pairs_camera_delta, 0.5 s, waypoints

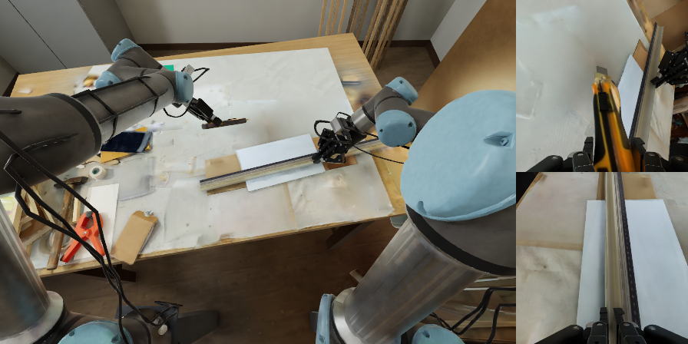R 195 -43 828, -53 51 67, -26 -86 44, 9. L -139 -161 819, 72 53 45, 46 13 -88, 43. Camera 755, -2 -46 -89

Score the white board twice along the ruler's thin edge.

R: position x=+0 y=+0 z=+0 rotation rx=-0.1 ry=+0.3 rz=+0.5 grip=-9 | L: position x=+4 y=-1 z=-7 rotation rx=-6.4 ry=+0.0 rz=-1.1 grip=-40
